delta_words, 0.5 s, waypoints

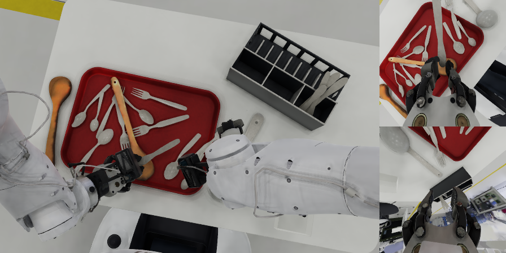R 102 798 110, 11 94 34, -39 -27 88, 44. L -135 906 56, 62 66 43, 44 16 -88, 14. Camera 998, 0 99 17, 100 0 0

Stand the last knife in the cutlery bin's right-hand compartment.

R left 61 up 3 near 24 tipnear 6 cw 4 tipleft 20 open 1 L right 50 up 1 away 27 tipaway 14 cw 14 tipright 9 close 14
